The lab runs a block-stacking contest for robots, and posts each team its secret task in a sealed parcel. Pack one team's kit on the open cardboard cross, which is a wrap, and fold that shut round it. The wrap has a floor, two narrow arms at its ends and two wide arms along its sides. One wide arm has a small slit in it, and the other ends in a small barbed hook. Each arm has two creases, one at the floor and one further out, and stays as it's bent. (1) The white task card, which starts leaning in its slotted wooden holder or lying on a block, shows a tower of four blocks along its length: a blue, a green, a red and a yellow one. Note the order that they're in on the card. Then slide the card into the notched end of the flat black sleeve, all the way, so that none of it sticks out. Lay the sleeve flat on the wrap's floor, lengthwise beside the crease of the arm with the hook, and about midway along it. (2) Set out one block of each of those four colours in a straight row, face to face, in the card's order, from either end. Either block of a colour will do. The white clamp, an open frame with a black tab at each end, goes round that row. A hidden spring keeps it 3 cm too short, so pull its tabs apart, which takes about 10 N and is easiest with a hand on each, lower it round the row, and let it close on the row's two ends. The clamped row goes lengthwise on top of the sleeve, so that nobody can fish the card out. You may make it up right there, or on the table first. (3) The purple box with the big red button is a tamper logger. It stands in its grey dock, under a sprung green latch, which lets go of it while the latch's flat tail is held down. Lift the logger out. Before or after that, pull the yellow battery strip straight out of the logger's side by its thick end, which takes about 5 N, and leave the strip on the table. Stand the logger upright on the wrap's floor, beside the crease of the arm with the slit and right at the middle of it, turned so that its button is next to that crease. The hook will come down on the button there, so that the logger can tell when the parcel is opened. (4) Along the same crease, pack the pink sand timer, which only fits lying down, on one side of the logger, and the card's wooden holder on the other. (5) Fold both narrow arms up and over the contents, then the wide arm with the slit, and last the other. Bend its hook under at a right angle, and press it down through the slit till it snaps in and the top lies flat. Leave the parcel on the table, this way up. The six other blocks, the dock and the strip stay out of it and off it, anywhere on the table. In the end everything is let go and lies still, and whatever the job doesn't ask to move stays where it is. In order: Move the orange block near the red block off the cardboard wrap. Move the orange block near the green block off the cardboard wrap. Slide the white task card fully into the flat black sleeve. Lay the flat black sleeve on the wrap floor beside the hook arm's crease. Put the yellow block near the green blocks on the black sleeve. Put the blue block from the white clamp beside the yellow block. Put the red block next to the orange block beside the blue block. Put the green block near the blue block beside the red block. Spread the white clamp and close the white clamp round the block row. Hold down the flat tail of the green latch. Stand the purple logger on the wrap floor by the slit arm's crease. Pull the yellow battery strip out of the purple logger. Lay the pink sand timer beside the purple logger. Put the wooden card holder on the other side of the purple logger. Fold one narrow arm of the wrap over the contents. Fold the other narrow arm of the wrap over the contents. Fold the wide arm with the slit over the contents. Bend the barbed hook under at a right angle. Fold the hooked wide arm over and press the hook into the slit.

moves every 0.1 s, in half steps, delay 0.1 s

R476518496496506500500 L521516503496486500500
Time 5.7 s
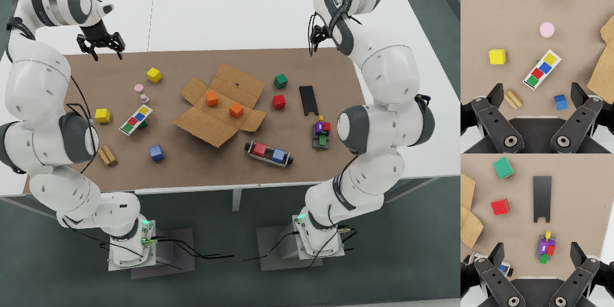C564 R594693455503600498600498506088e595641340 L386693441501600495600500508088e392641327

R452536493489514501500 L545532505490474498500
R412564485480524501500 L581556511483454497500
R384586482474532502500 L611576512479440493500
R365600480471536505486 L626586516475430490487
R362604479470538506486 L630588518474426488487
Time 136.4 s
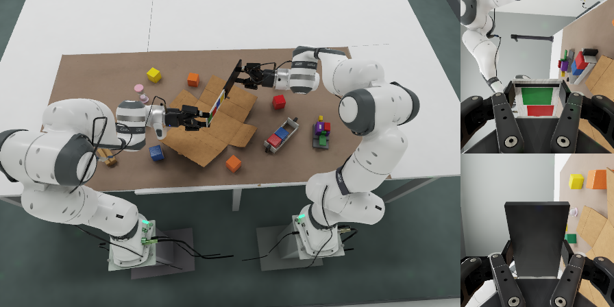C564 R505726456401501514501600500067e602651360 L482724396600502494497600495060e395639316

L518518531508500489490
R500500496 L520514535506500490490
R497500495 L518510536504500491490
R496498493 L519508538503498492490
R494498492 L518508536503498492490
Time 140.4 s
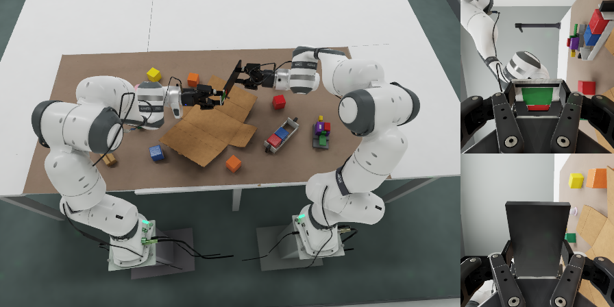C564 R505726455401501514501600500067e601650359 L495725424600497495503600500061e403647341

R503500505 L499508498498502501511
R502494508 L498512492
R503492510 L496510488
R503490510 L496508488
R503490510 L496508488
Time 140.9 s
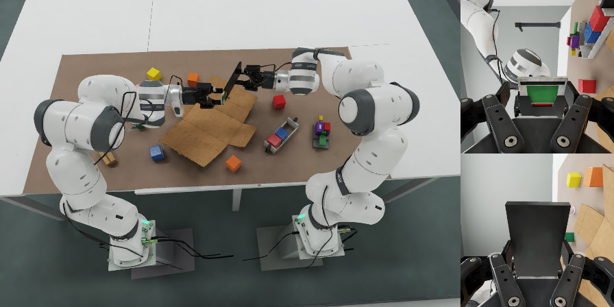C564 R505728455401502514502600500067e601650359 L495725425600497495503600500074e404648342

R503490510 L496506488
R502490508 L496506488
R502492508 L496504491
R500494504 L489502470
L483500448504502503500
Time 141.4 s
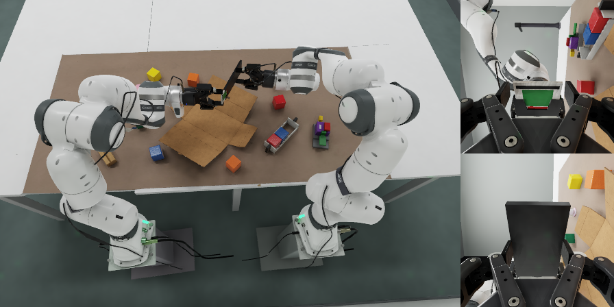C564 R505727456401502514502600501067e601650359 L495726425600497495503600499074e404648342

L476496429
L471490419506500504500
L473486433506498504500
L479486453506498504500
L485488474508498503500
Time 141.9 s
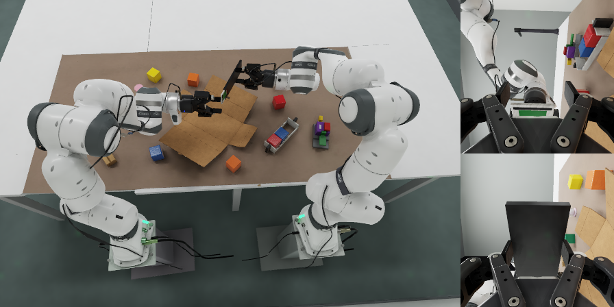C564 R505727456401501514501600501067e601651360 L493728415600497493502600497074e403646338

L489492487508498503500
L491496496508498503500
L491496496508498503500
L492496497506498504500
L490496498504498504500
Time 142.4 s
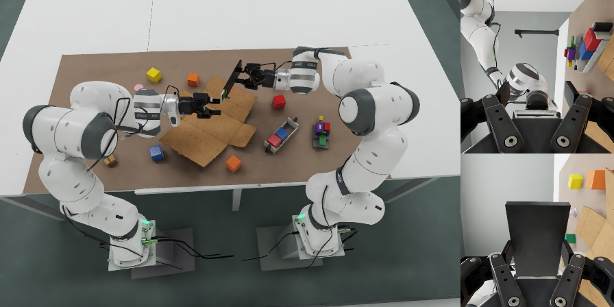C564 R505726456401501514501600500067e602651360 L492727413600498493502600499074e402644335

L493496499
L494498501
hold
hold
L501504502
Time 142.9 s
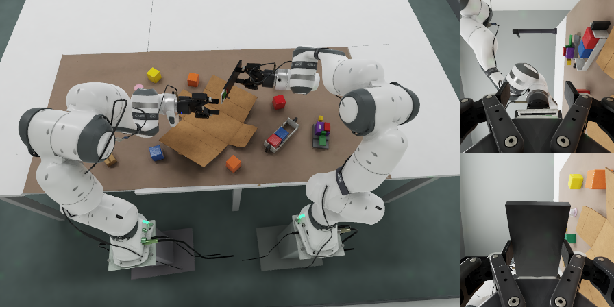C564 R505726456401501514501600500067e602651360 L491726412600500494501600501074e401643333

L503502501
L504502503
L504502503
L504502503
L504502503
L504502503
L504502503499500498460
L504502503499500498460
L504502503499500498460
L504502503499500498460
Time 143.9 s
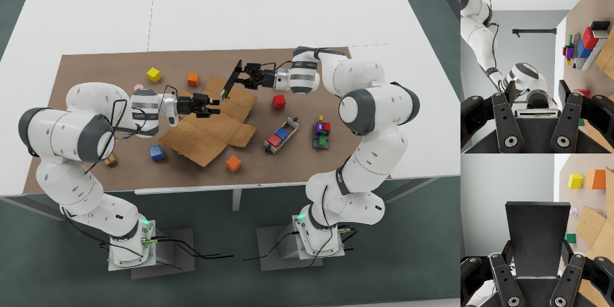C564 R505726456401501514501600500067e602651360 L491726412600500494500600501052e401643333

L502502504499500498460
L502500504499500498467
L502498504499500498476
L502496504499500498492
L502494504
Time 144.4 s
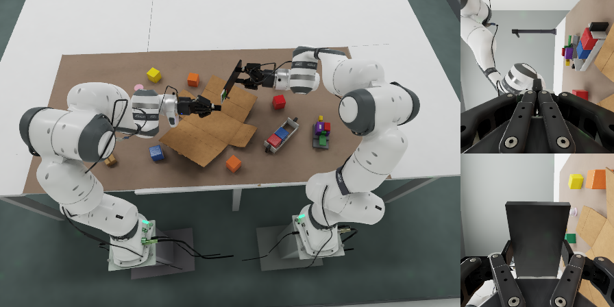C564 R505726456401501514501600500067e602651360 L491727412600500494500600500001e401644333

L502494504
L502494504
L501496502
hold
hold
hold
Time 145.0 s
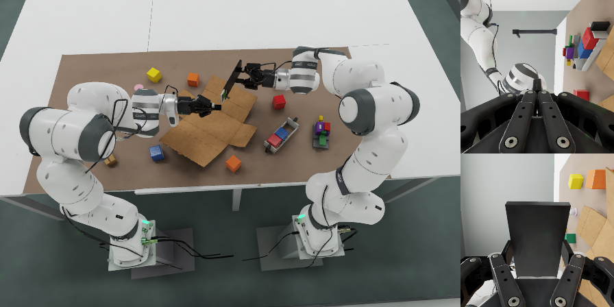C564 R505726456401501514501600500067e602651360 L491726412600499494501600500001e401644334

L508498521
L515498539
L523498556
L530500565
L530504565
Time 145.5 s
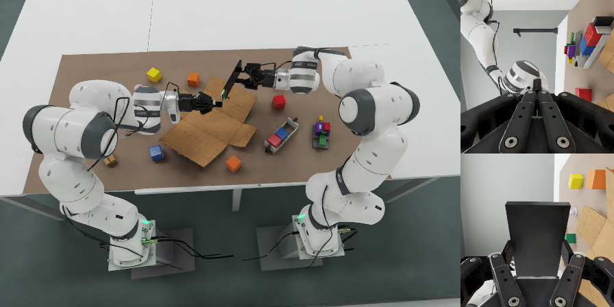C564 R505726456401501514501600500067e602651360 L493725417600499494501600500001e402645336

L532506564
L526506556
L523506547
L516504532
L510504520
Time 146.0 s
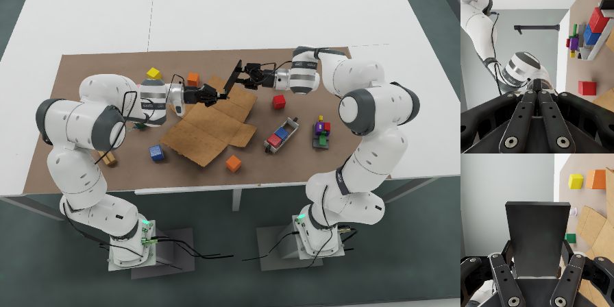C564 R505726456401501514501600500067e602651360 L497725426600498493502600500001e404649343

L506502513
L504502507
L503502505
L503502505
L503502505
L503500505
L502500504
